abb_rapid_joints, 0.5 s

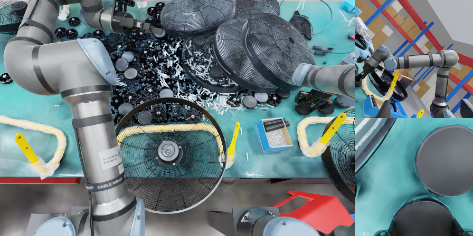R joints -111 -129 -99 -48 90 1, 513 -620 16, -9 4 -99, -39 -92 0, 65. L joints -77 -151 -35 -187 37 145, 643 68 359, -40 -90 14, -60 38 70, 87. Camera 86 -5 819, 42 0 -91, 0 -100 0
T_ROB_R: MoveAbsJ [-111.0,-129.2,-99.2,-47.6,90.3,1.4], vmax, fine, tool0;
T_ROB_R: g_MoveTo 64.8;
T_ROB_L: MoveAbsJ [-77.3,-151.3,-35.3,-186.8,37.2,145.1], vmax, fine, tool0;
T_ROB_L: g_MoveTo 87.4;

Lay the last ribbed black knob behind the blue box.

T_ROB_R: MoveAbsJ [-111.0,-129.2,-99.2,-47.7,90.3,1.4], vmax, fine, tool0;
T_ROB_R: g_MoveTo 87.2;
T_ROB_L: g_MoveTo 87.6;
